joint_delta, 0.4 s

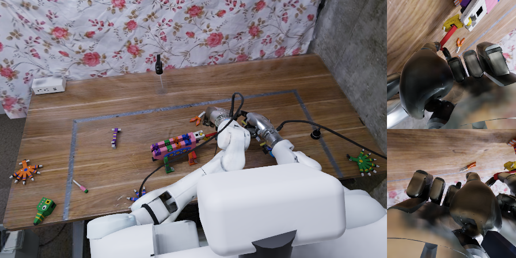R joints -62 -47 -22 -106 -14 -9 -11, 576 -159 96, 40 72 -57, -92 34 -22, 23, tips 2 -155 237, 3 -187 239, 9 -149 145, 31 -152 139, 49 -153 126. L joints 26 0 65 -88 102 48 -68, 546 -90 104, 11 9 -99, 97 22 12, 7, tips -28 162 221, -29 180 219, -17 158 128, 3 162 122, 21 171 111. Camera -174 120 1060, 61 -9 -78, -15 -99 0

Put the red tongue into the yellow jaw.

R500500500500500500500498t500500500i500500500 L453433529625541458437493t500500500i500500500r500500500
